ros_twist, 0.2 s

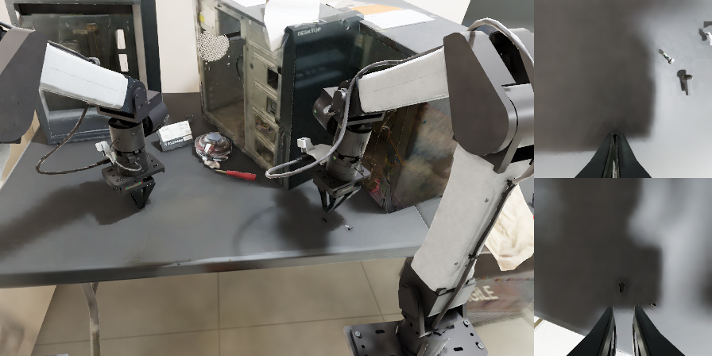R 277 -241 54, 5 4 -100, 44 -90 -2, 16. L 353 143 13, -1 1 -100, 57 -82 -1, 4. Camera -259 -1 553, 77 -15 -62, -14 -99 7

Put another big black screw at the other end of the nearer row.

right_twist: {linear: {x: -0.001, y: 0.003, z: -0.014}, angular: {x: -0.04, y: 0.04, z: 0.00}}
right_gripper: {position: 0.015}
left_twist: {linear: {x: -0.007, y: -0.013, z: 0.099}, angular: {x: 0.01, y: -0.01, z: -0.07}}
left_gripper: {position: 0.000}
